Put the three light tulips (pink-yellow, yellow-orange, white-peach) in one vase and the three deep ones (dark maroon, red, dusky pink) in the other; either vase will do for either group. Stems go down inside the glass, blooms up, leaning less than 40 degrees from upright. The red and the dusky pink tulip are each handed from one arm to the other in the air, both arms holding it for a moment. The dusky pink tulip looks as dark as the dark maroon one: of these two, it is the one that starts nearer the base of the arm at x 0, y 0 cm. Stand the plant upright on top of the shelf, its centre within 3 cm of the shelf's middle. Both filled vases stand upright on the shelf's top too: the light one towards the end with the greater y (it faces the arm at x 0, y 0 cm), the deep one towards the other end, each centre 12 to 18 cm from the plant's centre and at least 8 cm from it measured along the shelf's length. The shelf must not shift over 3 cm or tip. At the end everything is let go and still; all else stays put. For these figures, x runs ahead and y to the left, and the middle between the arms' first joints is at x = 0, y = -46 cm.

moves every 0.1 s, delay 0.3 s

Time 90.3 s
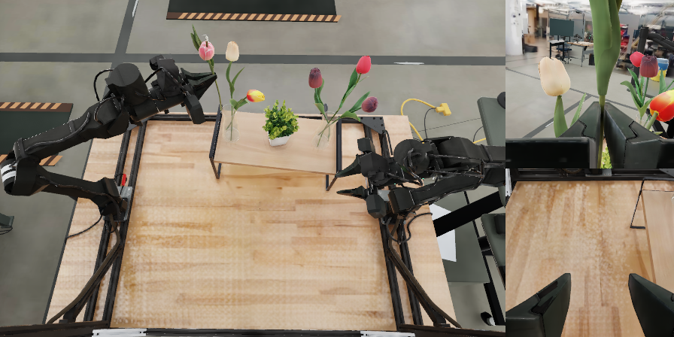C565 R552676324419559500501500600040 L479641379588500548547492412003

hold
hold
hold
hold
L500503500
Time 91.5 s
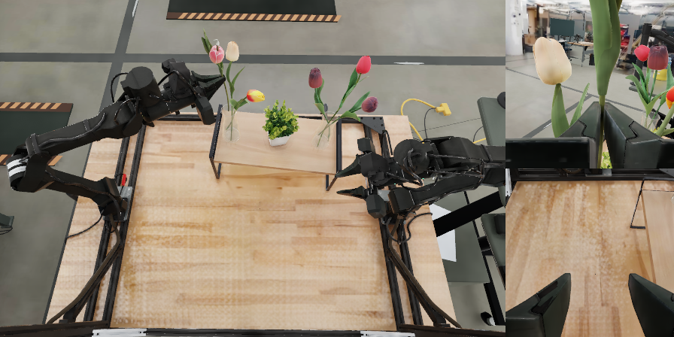C565 R552676324419559500501500600040 L484648382588500548548492412003

L499535502
L500535501501500498499
L501533500
L502532500
L502523500500500499514
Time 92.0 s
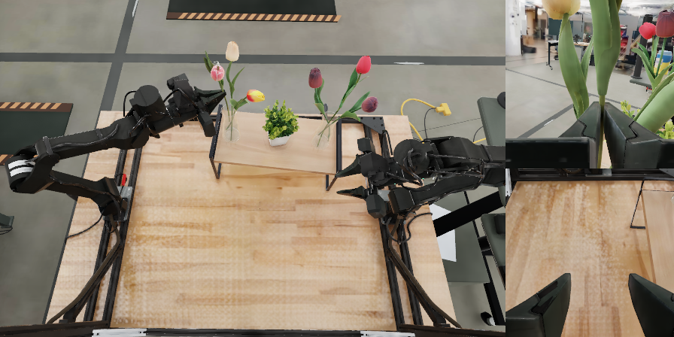C565 R552676324419559500501500600040 L483664383588498547547492412003

L501516500500500499506
L500507501500500499515
L500503501500500500511
L500500500500500500509
hold
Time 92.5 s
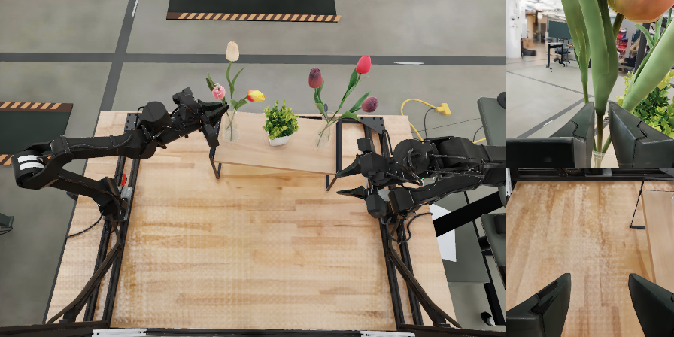C565 R552676324419559500501500600040 L484675383588496547547492412011

hold
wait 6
L495500498
L490499495
L478498488
L469496483500499501500
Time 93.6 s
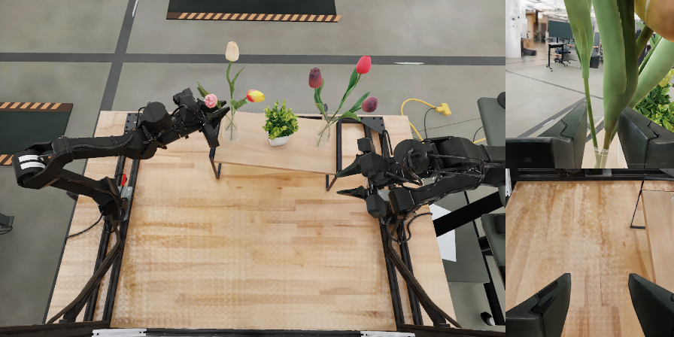C565 R552676324419559500501500600040 L484676383588496547547492412020

L461493478500499501514
L457489476500500500514
L464490481500500500515
L474493487500500500508
L488497493500500500505
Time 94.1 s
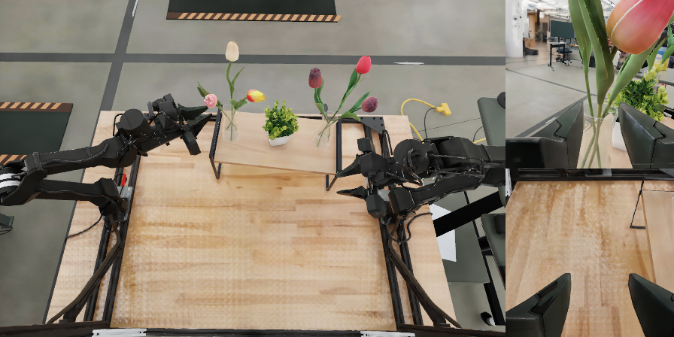C565 R552676324419559500501500600040 L470673375588496548547492412029

L497499498
hold
hold
hold
hold
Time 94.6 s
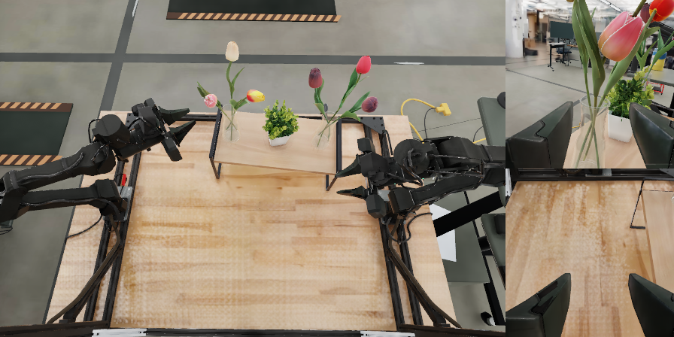C565 R552676324419559500501500600040 L461670371588496548547492412040

hold
hold
hold
hold
hold
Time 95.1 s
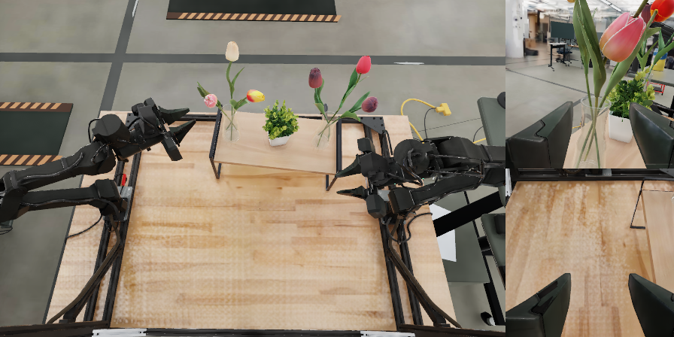C565 R552676324419559500501500600040 L461670371588496548547492412040

hold
hold
hold
hold
hold
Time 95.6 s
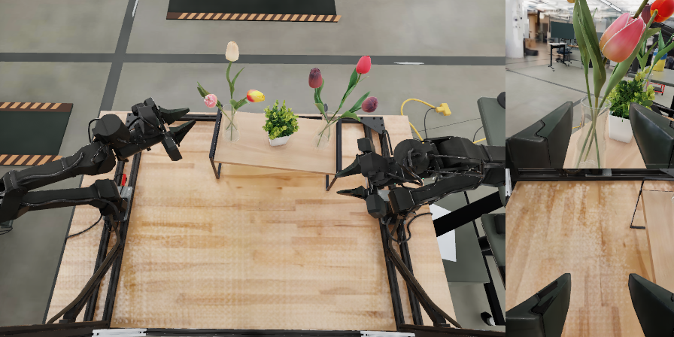C565 R552676324419559500501500600040 L461670371588496548547492412040

hold
hold
hold
hold
hold
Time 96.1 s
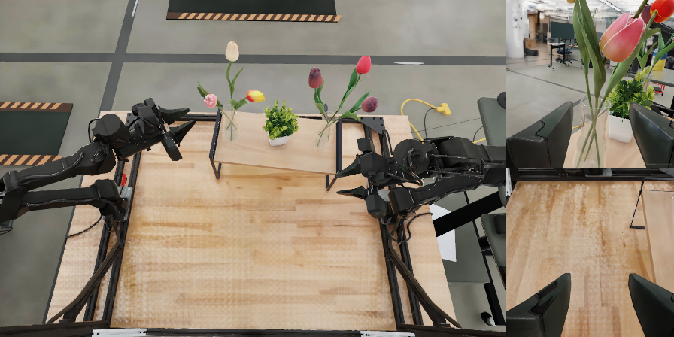C565 R552676324419559500501500600040 L461670371588496548547492412040

done
